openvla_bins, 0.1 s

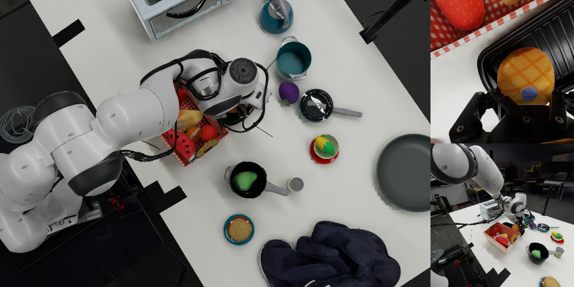R 73 -143 1361, 0 11 99, -25 -96 10, 69. Camera 1375, 0 -11 -99

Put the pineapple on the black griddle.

129 128 127 128 128 128 255
